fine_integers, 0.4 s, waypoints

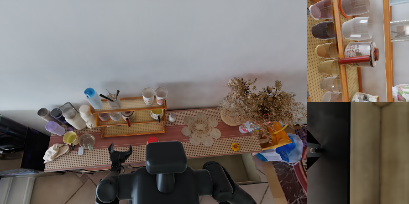R -60 -441 126, 75 4 -66, 6 -100 0, 8. L 250 237 409, 95 -12 -29, -13 -99 -2, 107. Camera 6 55 1490, 44 -3 -90, -4 -100 1
-5994,-44075,12600,-28404,-778,-12775,818,24999,23654,40886,24660,-1775,18392,10660

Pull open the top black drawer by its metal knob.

-7826,-44122,12611,-28495,-780,-12647,0,24999,23654,40886,24660,-1775,18392,10660
